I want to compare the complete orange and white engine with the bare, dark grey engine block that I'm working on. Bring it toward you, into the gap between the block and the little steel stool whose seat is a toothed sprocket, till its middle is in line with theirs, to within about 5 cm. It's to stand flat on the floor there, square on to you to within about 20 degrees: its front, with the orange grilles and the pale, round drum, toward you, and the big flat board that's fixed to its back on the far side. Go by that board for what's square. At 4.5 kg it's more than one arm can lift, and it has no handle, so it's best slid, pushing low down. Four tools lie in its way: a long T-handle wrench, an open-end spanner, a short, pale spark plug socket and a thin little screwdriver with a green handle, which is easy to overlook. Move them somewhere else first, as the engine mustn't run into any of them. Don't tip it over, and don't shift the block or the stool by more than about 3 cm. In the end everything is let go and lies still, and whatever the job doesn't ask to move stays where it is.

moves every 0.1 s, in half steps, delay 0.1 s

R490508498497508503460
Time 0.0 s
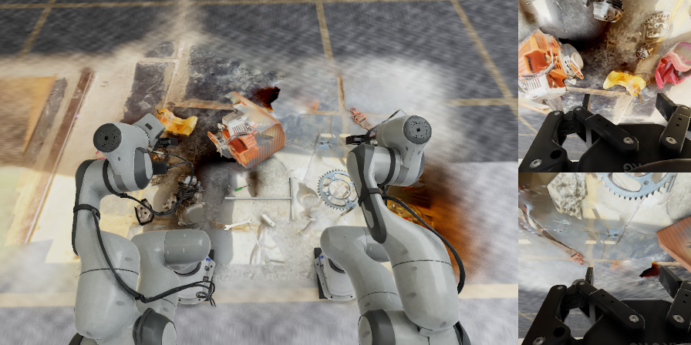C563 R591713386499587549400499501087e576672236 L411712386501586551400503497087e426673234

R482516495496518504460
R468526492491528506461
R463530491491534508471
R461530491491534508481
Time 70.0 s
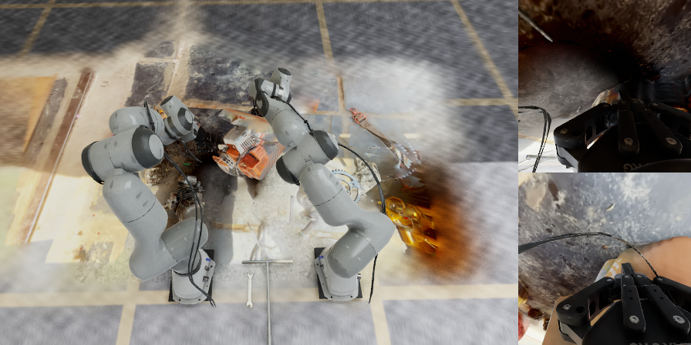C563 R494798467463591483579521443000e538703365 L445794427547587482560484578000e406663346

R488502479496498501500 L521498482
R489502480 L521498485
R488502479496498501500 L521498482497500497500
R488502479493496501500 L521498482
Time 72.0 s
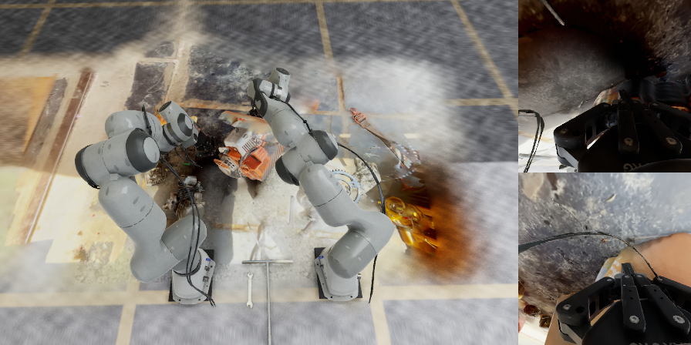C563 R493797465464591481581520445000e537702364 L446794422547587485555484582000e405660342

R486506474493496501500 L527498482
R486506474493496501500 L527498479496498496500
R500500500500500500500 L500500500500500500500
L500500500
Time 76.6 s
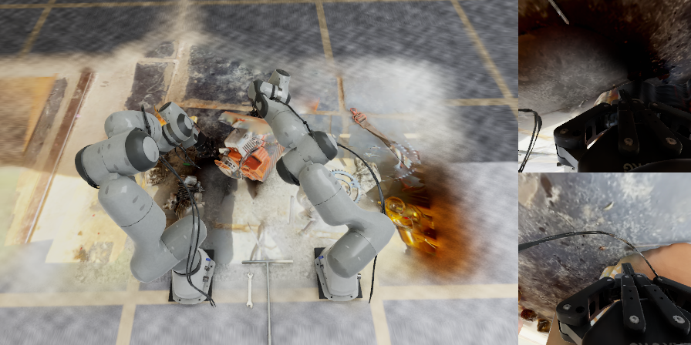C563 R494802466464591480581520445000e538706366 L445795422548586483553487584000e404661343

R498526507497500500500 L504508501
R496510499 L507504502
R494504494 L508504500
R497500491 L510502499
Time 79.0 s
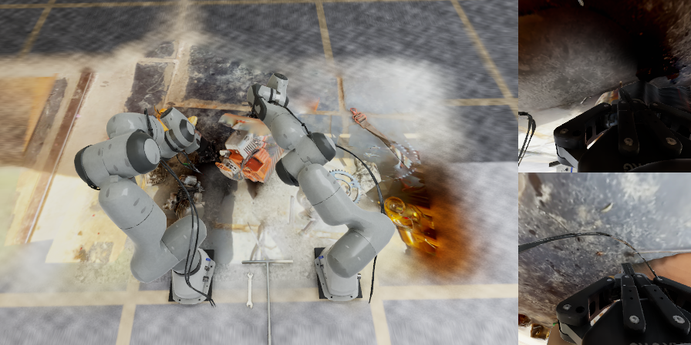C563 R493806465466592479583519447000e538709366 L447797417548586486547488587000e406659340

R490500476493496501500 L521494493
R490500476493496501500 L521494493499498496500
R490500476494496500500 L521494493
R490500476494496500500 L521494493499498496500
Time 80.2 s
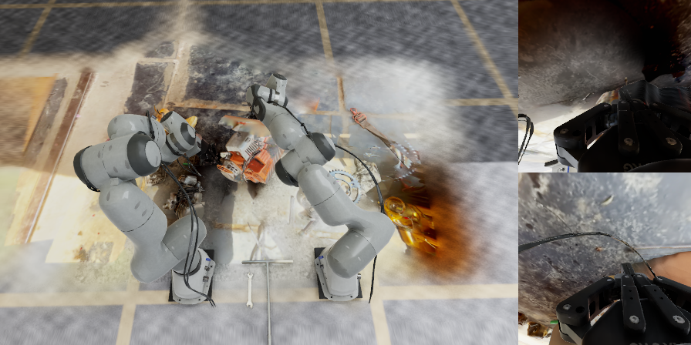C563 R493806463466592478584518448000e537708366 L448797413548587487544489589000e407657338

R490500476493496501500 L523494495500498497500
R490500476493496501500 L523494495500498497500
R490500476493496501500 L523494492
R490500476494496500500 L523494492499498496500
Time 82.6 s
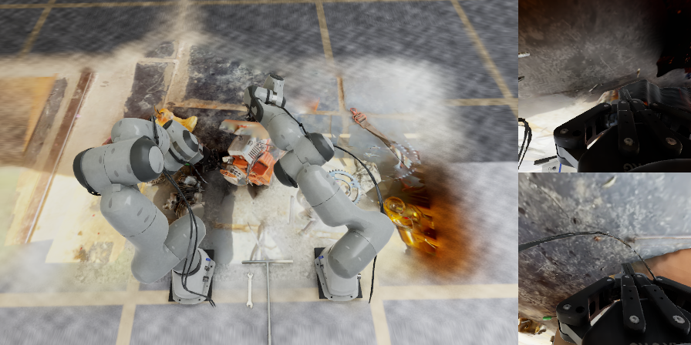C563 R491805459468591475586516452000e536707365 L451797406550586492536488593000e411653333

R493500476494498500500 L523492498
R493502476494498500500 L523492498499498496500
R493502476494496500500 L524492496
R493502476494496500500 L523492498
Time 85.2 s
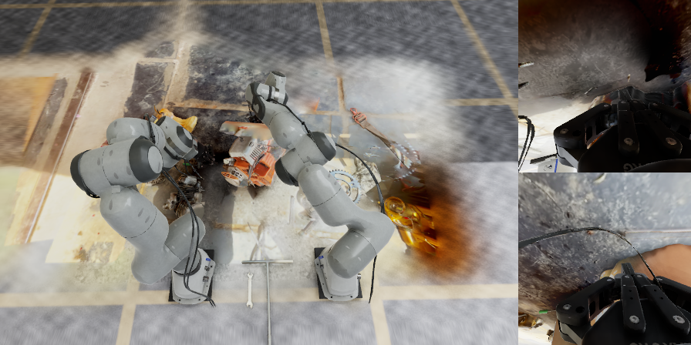C563 R494801458469591471587515453000e537705365 L445793411551586493533488593000e410654332

R518492507 L500504561504516510500
R520490509 L500504561503514509500
R521492507 L502510554500512508500
R518498505500502500500 L503510558501514510500
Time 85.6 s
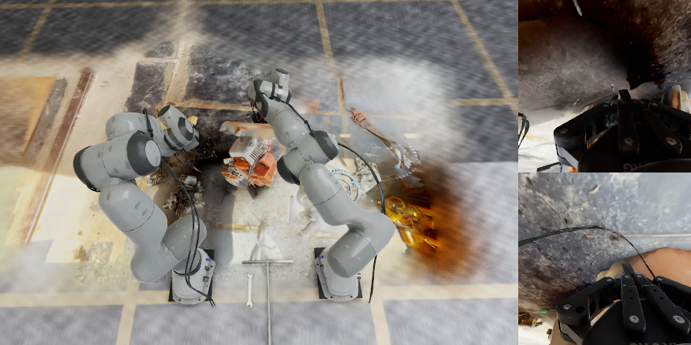C563 R498800460470591471587515453000e539705366 L444794421546589491543488590000e407658339

R523498503 L513508577503516511500
R524498502500504497500 L513512574501518510500
R524500499501504496500 L507514571503518511500
R521506496501504496500 L512512572503516511500
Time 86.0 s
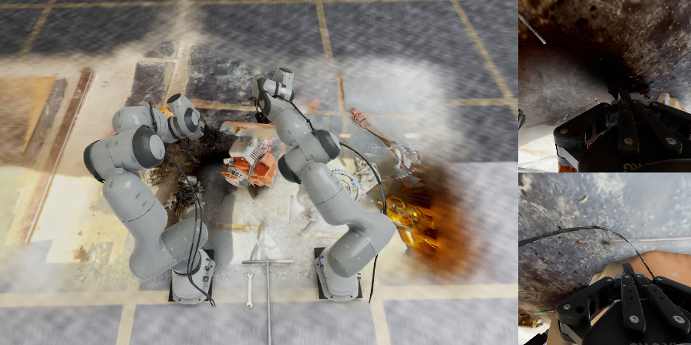C563 R503799461470591472586514451000e540704366 L446796435537592488555489583000e407665348

R526508495501506496500 L520512570501520513500
R530506496501506496500 L522516568500526514500
R523504498 L518514550498518510500
R523504495503504497500 L521516544498520510500
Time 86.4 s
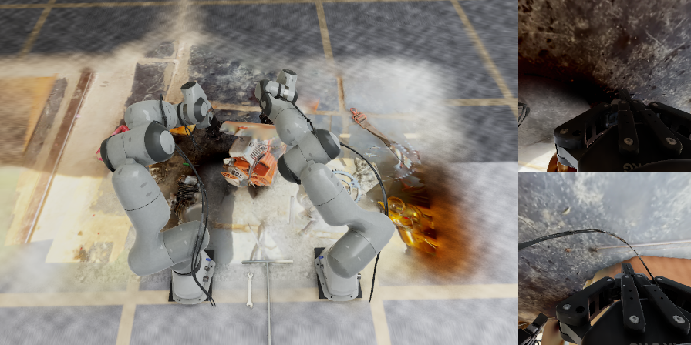C563 R508801460471592474585512448000e539701365 L451798448527595484568493573000e411674358

R530508496501506496500e506478494 L521516544497528511500
R537508495501506496500e509474494 L535518553497532514500
R535506496501506496500 L542522552497532514500
R535506496501508496500 L531520537498530513500
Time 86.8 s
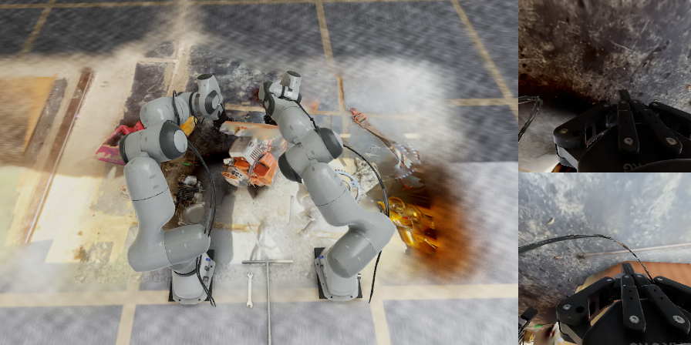C563 R514802460473593476583510445000e540697364 L457801457515597479582500557000e417684367

R533510493501508496500 L525516529496528513500
R533508493503508494500 L527514519496526510500
R533506493503508494500 L532516513496526507500
R528506489503508494500 L534516506496524501500
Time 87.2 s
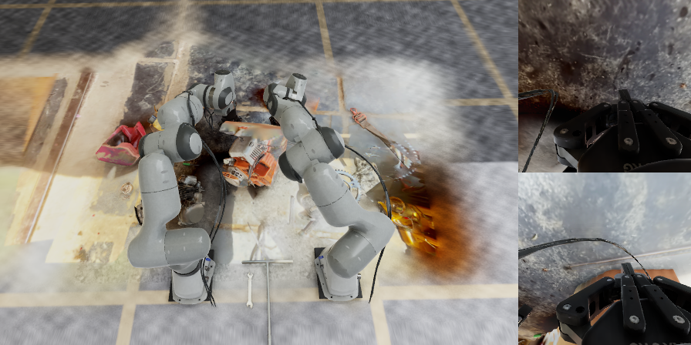C563 R521804459474594479580508440000e540694363 L463804461502597475592508538000e426694372

R526506489501506496500e506478492 L533516502494522500500
R524508485501504499500e510476493 L530514496496520499500
R524506482501504499500 L528512492496518499500
R523506481 L527512488496516499500
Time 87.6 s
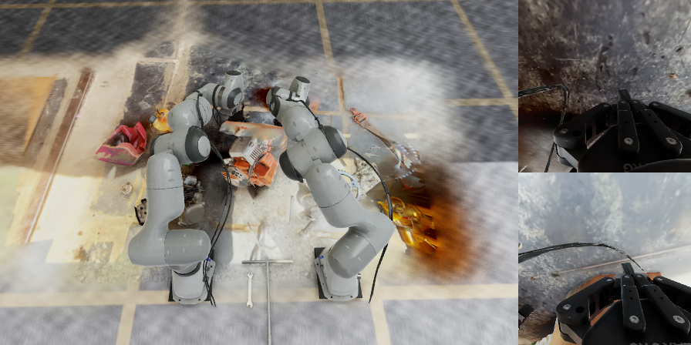C563 R526805456476595481577507437000e540690361 L470807461498596472597509523000e431700375

R516508479501502499500 L524510488494516500500
R513506479501504499500 L524512490497514500500
R512504480 L521510490497512500500
R503500483 L511506489499508499500
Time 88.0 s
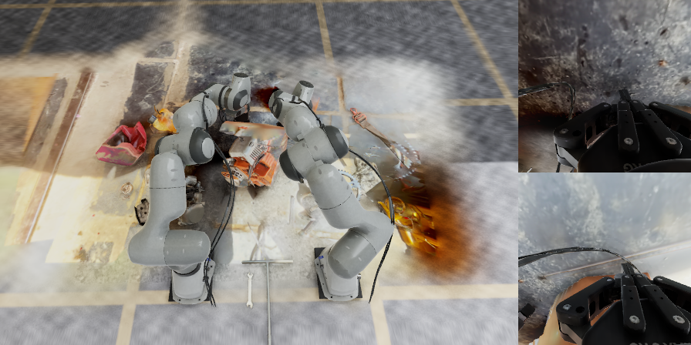C563 R530807452476595481576506435000e540687359 L475808458495595470599509512000e434702375

R495500486e504484493 L504504485
R494500491e506486494 L502502484
R499500493 L502500487
R500498494 L502502490
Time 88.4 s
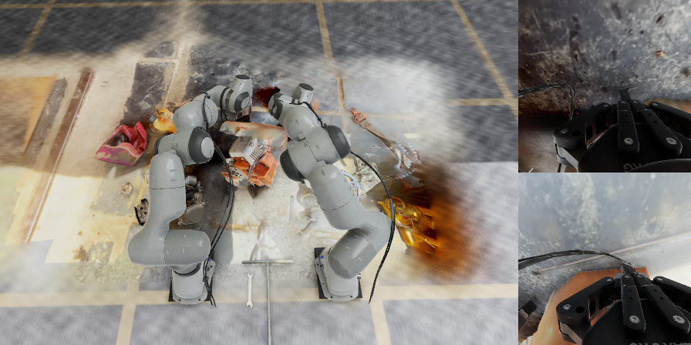C563 R529807449476595482576507435000e541684357 L476809455494595469599509509000e434701374

R497500494 L503504492
R497498494 L502502490e484498501
R496498493 L499500487e482496501
R495498489499500499500 L499500484
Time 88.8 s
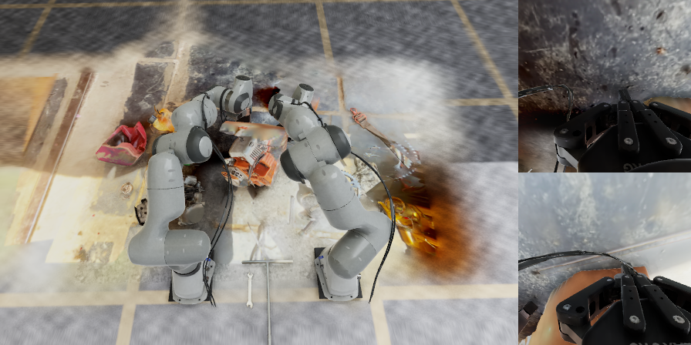C563 R529807448476596482576507435000e541684357 L476809455495595471599508509000e433699374

R495496486 L497498480
R493496484 L498498477
R493496482497498500500 L498498475
R492496483 L498496475
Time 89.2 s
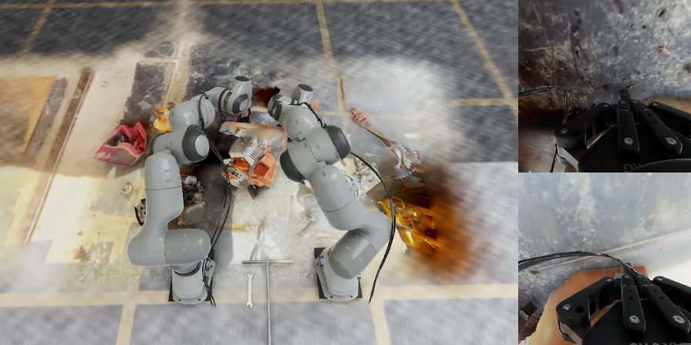C563 R529807448477596483576506435000e540683356 L476809454495596471599508509000e431698374

R492496483e506488494 L500496475
R490498481e507488496 L499496473
R492498483 L500498475
R492498483497498503500 L502498473
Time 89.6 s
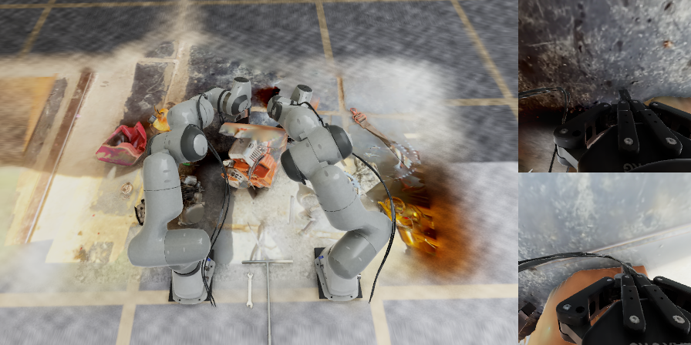C563 R528806447478596483576506436000e541681355 L475809453495596472599508509000e430696373

R492500483 L502498473494498500500
R490500481 L502498470494498500500e483492497
R490500481 L502498470493500498500e483492497
R490500481 L503498472493500498500
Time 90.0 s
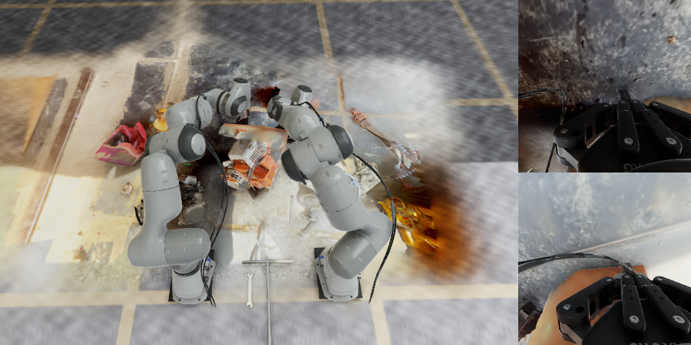C563 R528806445478596483577506436000e541680355 L474809451495596471599508510000e428695373

R492500483 L503496475
R490500481497498500500 L503496472
R490500481 L502496470
R490500481 L503496472
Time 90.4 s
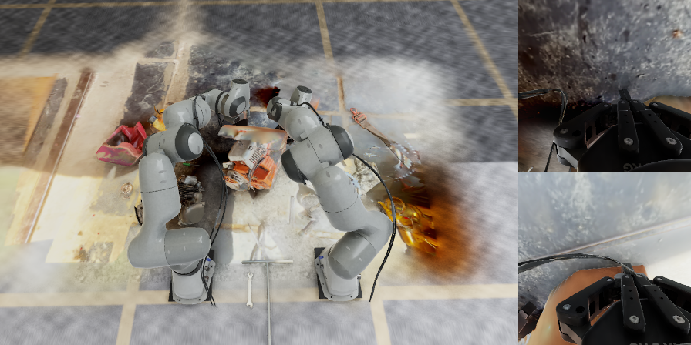C563 R527806444478596483577506437000e541680354 L473808450495596471599508510000e427694372

R490502481497498503500 L505496473
R490502481 L506496472
R490502481 L505496470
R490502481 L505496470
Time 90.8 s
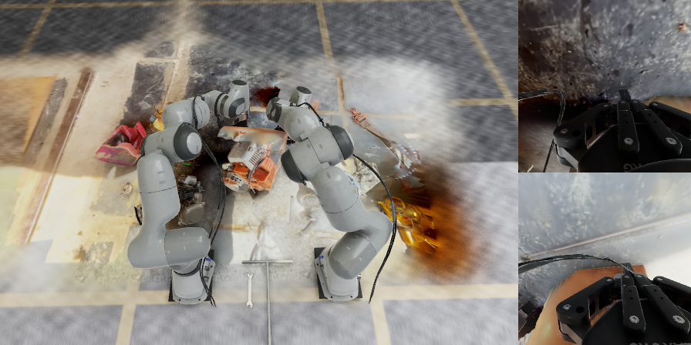C563 R527806443478596482578506438000e541679353 L473809448495596471599508510000e426692372

R490500481 L506496472
R490500481 L506496472
R490500481499498501500 L506496472
R490500481 L505496470
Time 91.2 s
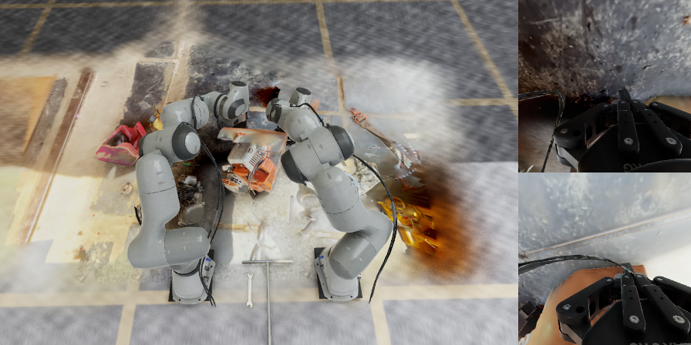C563 R527806442478596482578507438000e541678353 L472808446495596471599508510000e425691371

R490500481 L505496470
R490500481 L505496470
R490500481496498501500 L506496472
R492502483 L506496472494500497500
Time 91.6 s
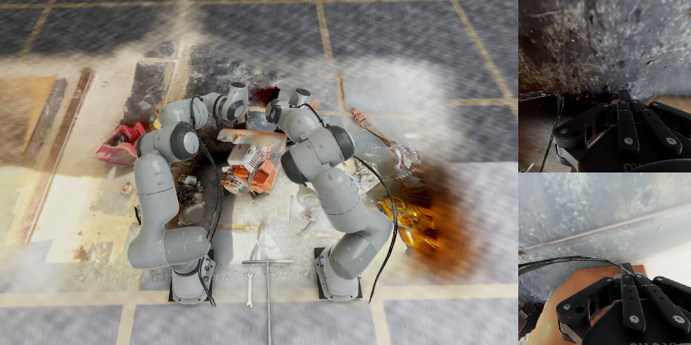C563 R526806440478596482579507439000e541677352 L472808445495596471599508510000e424689370

R490502481 L506496472e485492496
R490500481 L508496470
R490500481 L508496470
R492500483499498501500 L507496473
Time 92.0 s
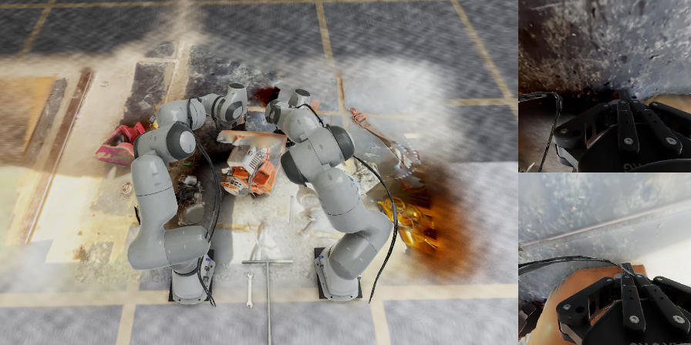C563 R526806439478596482579506439000e540677351 L471808443496596471599507509000e422688370

R492500483 L506496472
R490500481 L508496470
R490500481 L508498470
R492502483 L509498475
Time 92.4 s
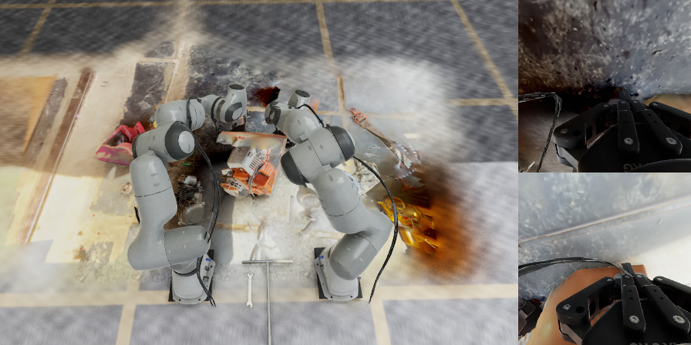C563 R525806438478596482580507440000e540676350 L471808441496596471599507509000e422687369

R493500487 L509496478
R493500487 L510496479
R493500487 L510498479
R493500487 L510498479
R493500487 L510496479
R493500487 L510496479
R493500487 L510498479
R493500487 L510498479
R493500487 L510498479
R493500487 L510496479
R493500487 L510496479
R493500487 L509498478
R492500486 L509498475
R492502483496498501500 L507496473
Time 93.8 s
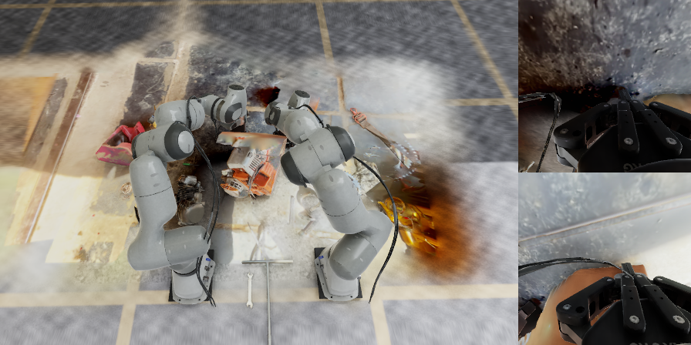C563 R525806437479596482580507440000e540676350 L471808441496596471599507509000e421687369

R490502481 L508496470
R490500481 L508496470
R490500481 L508496470
R492500480 L508496470
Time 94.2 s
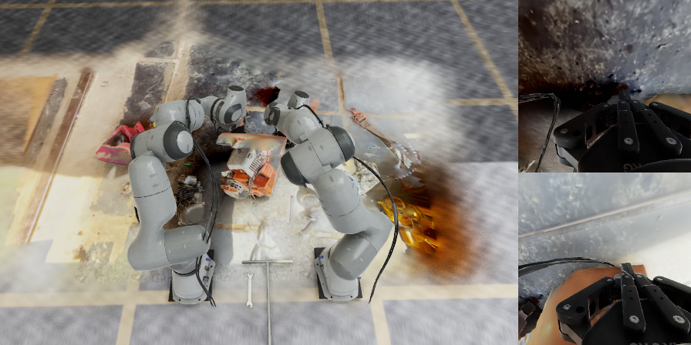C563 R525806436479596481580506441000e540675350 L470808439496596471599507509000e421686368

R490500481499498501500 L508496470
R490500481 L508498470496498499500
R490500481 L508496470
R490500481 L508496470
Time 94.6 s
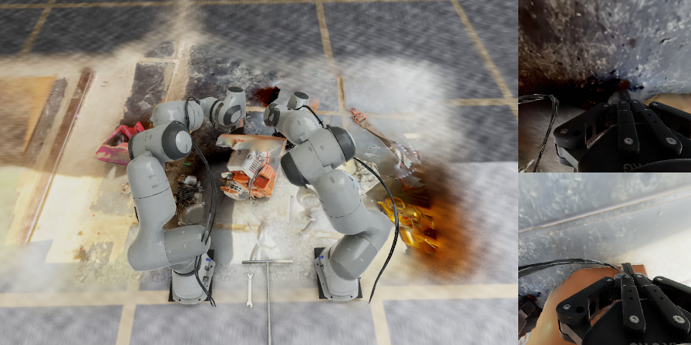C563 R524806435479596482581507441000e540675349 L470808438496596471599507510000e420684367

R490502481 L508496470494500497500
R490502481497498500500 L509496472
R490502481 L508496470
R490500479 L506496469
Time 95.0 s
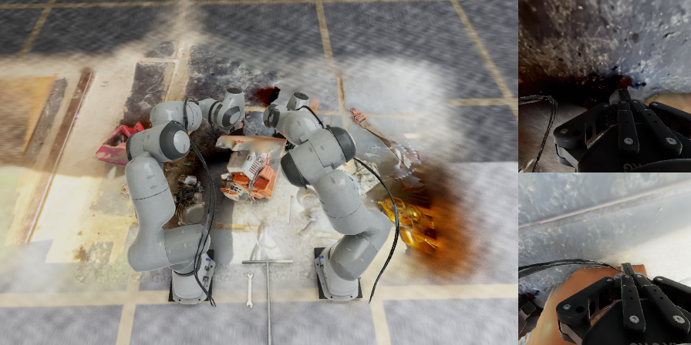C563 R524806434479596482581507442000e540674348 L469808436497596471599506510000e419683366

R492500480 L508496470
R492500480 L509496472
R492500483497498503500 L509496472
R490500481 L509496472
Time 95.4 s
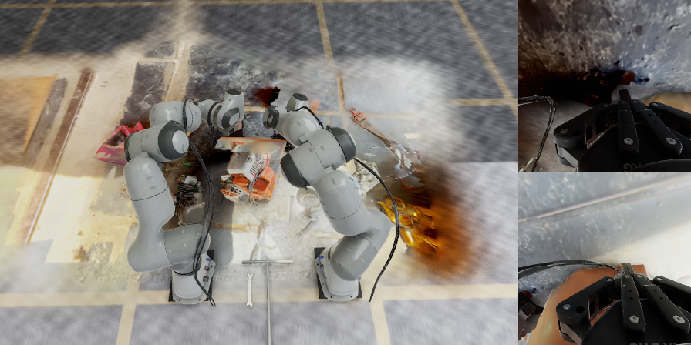C563 R524806432479596481582506443000e540673347 L469808434497596471599506510000e419682366

R490500481 L509496472
R490500481 L509496472
R490500481 L508496470
R490500481497498500500 L509496472
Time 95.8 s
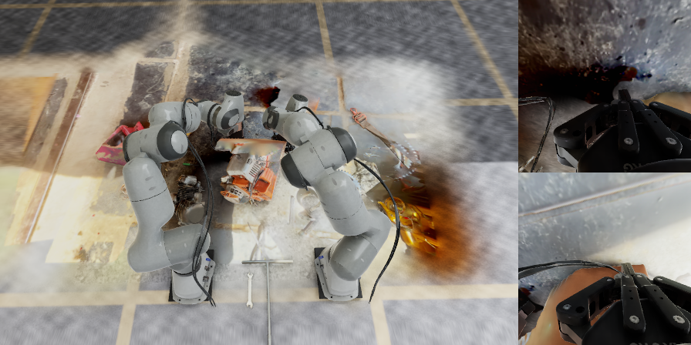C563 R523806431479596481582507443000e540673347 L468808432497596471599506509000e418681365

R490500481 L509496472
R490500481e506492497 L509498472
R490500481e509492497 L508498470
R490500481 L508498470
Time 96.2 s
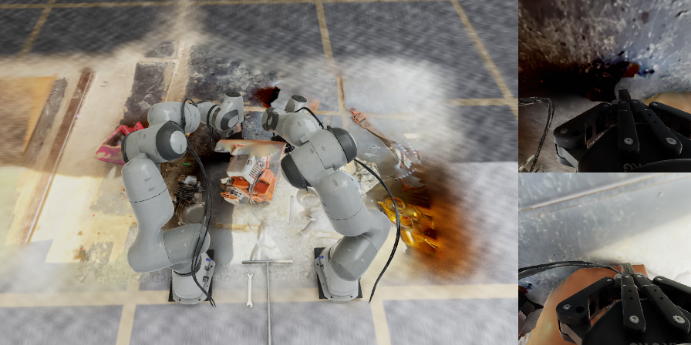C563 R523806430480596481583506444000e540672346 L468808431497596471599506509000e418680364

R490500481497498503500 L508498470
R490502481 L509496472
R492502480 L509496472494498497500
R492502480 L508496470
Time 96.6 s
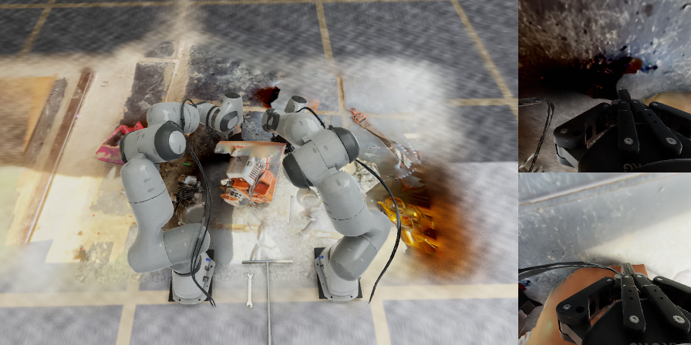C563 R522805429480596481583507445000e541671346 L468808429497596471599506510000e417678363

R492500480 L509498472
R492500480 L508498470
R492502480496498501500 L508496470
R490502481 L509496472
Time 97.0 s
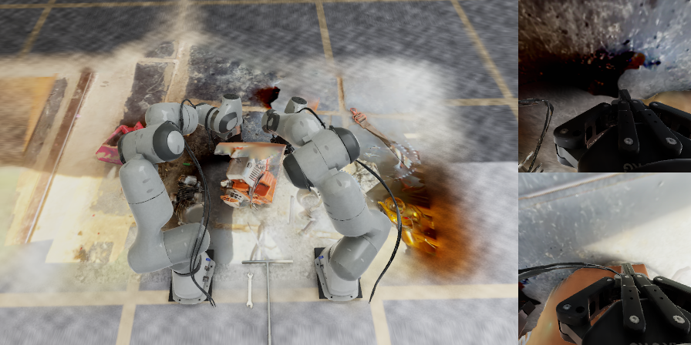C563 R522805427480596481583507445000e541670345 L467808427498596471599505510000e417678363

R490502481 L509496472
R490500481 L509496472
R492500480 L510496470
R492500480497498500500 L510496470
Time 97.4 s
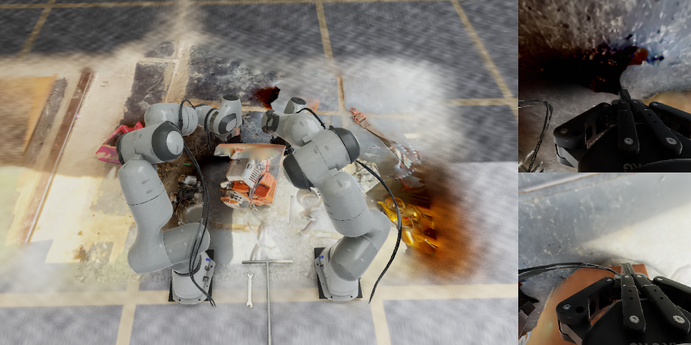C563 R522805426480596480584507446000e541670345 L467808426498596471599505510000e416676362

R493500482 L510496473
R492500480 L509498472
R492500480 L510498470
R492500480 L510498470
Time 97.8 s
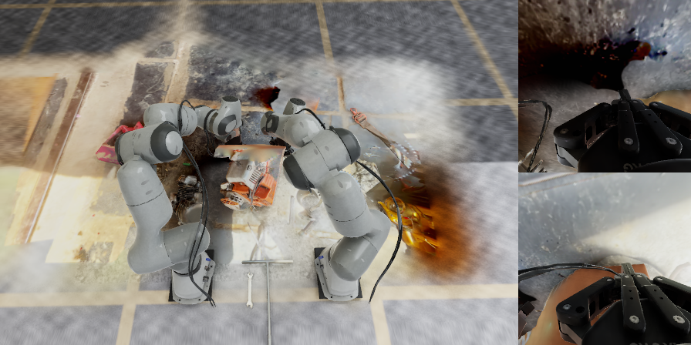C563 R521805425480596480584506447000e541669344 L467808424498596471599505510000e416675361

R492500480 L509496472
R492502480497498503500 L509496472
R492502480 L510496470496500496500
R492502480 L509496472
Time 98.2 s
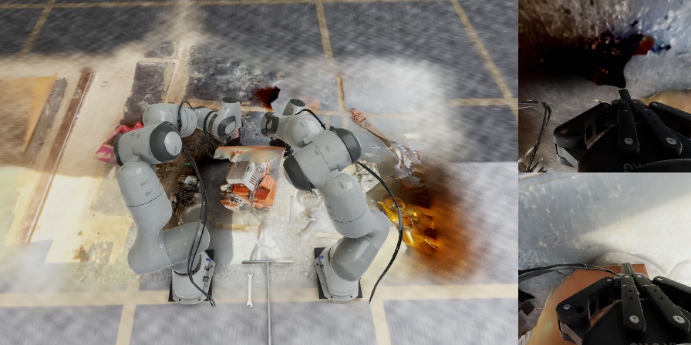C563 R521805423480596480585507447000e541668343 L466808422498596471599505510000e416674360

R490502481 L509498472
R490500481 L509498472
R492500480 L509498472
R492500480497498500500 L510498470
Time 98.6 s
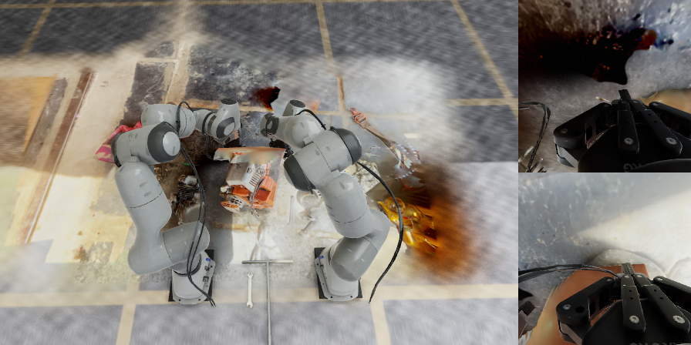C563 R521805422480596480585507448000e541668342 L466808421499596471599504510000e415673359

R492502480 L510498470
R492502480 L509498472
R492500480 L510498470
R492500480 L510498470
